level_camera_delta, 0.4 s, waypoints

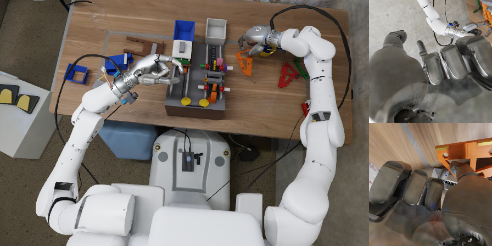R 264 924 513, -3 100 -4, 36 -3 -93, 6, tips -55 -153 231, -53 -165 231, -29 -143 139, -8 -144 134, 11 -149 126. L -14 649 279, 92 1 -40, 39 23 89, 24, tips -63 150 220, -62 182 221, -33 153 124, -12 156 120, 8 161 112. Camera 1037, 0 98 20, 100 0 0

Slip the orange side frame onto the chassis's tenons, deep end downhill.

R435367452479498527494t500500500i500500500l500500500 L510475486550507522502t500500500i500499500r500500500
